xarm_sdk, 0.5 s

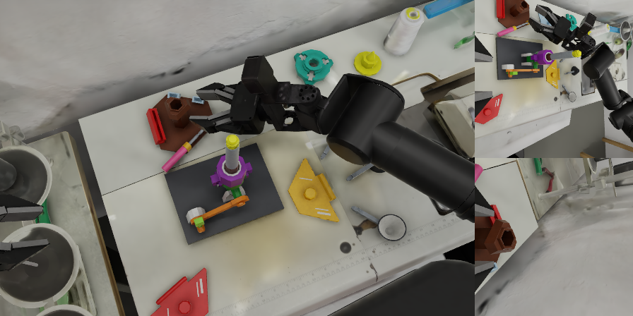R 507 -33 88, 53 78 -35, 83 -56 -1, 48. L 318 223 334, -6 -71 -70, -100 9 0, 32. Camera 148 47 799, 32 -14 -94, -39 -92 0
right.set_servo_cartesian([507.1, -32.9, 88.1, -178.9, -69.6, 54.6])
right.set_gripper_position(384)
left.set_servo_cartesian([317.6, 222.8, 334.0, 179.8, -45.3, -94.8])
left.set_gripper_position(256)

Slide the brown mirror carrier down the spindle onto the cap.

right.set_servo_cartesian([513.9, -24.1, 82.3, -179.6, -69.7, 55.5])
right.set_gripper_position(379)
left.set_servo_cartesian([317.6, 222.7, 334.0, 179.8, -45.3, -94.8])
left.set_gripper_position(266)
